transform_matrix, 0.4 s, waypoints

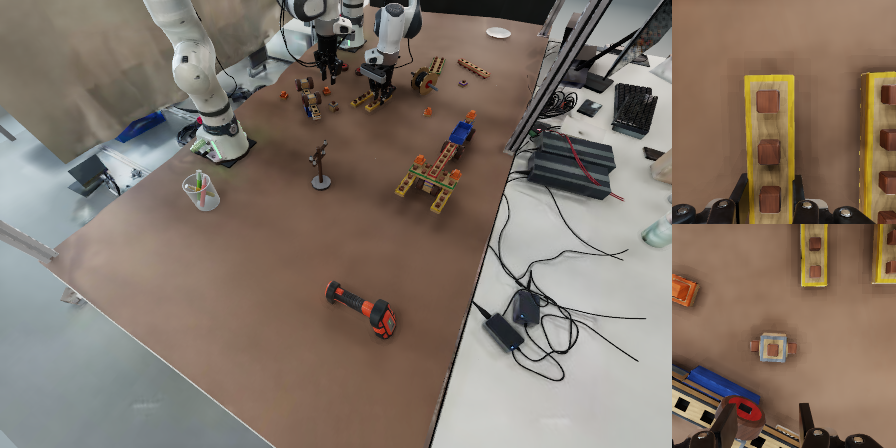R 224 -115 154, 0 -1 -100, 97 -23 0, 48. L 398 31 33, -5 -1 -100, -97 25 5, 31. Camera 821 -1087 765, -29 48 -83, 87 49 -2
right matrix: 0.229 0.973 0.003 0.224 0.973 -0.229 -0.008 -0.115 -0.007 0.004 -1.000 0.154; gripper: 0.048
left matrix: -0.249 -0.967 -0.053 0.398 -0.968 0.249 -0.007 0.031 0.020 0.049 -0.999 0.033; gripper: 0.031

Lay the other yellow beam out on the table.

right matrix: 0.228 0.974 0.003 0.223 0.974 -0.228 -0.008 -0.115 -0.007 0.005 -1.000 0.154; gripper: 0.047
left matrix: -0.240 -0.971 -0.003 0.411 -0.971 0.240 -0.003 0.028 0.004 0.002 -1.000 0.027; gripper: 0.000
